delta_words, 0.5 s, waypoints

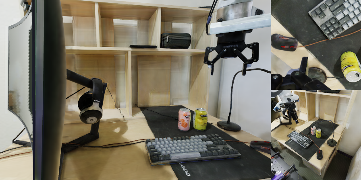R 330 22 476, 13 98 17, -84 2 53, 88. Camera 351, 0 16 99, 100 0 0

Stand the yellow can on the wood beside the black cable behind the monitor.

R right 9 down 132 away 203 tipaway 4 cw 34 tipright 5
